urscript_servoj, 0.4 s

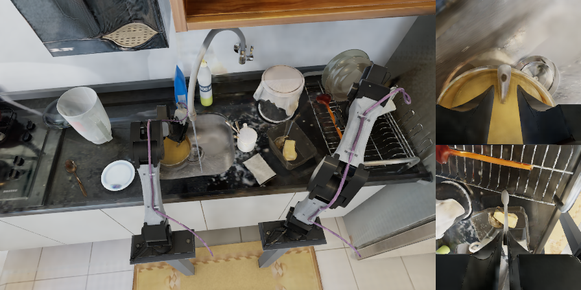R joints -34 90 97 -72 5 46, 285 -410 257, 31 -32 -90, -95 -20 -25, 7. L joints -1 138 83 -2 21 28, 512 173 -70, 51 -37 -78, -59 -81 1, 33. Camera -196 34 983, 52 -3 -85, -9 -100 -2
servoj([-0.5952, 1.5641, 1.6991, -1.2586, 0.0912, 0.8024]) # right
rq_move(235) # right
servoj([-0.0242, 2.4037, 1.4558, -0.0352, 0.3723, 0.4877]) # left
rq_move(159) # left

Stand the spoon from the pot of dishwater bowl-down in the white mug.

rq_move(255) # right
servoj([-0.0168, 2.4393, 1.4959, -0.0555, 0.4029, 0.5353]) # left
rq_move(158) # left
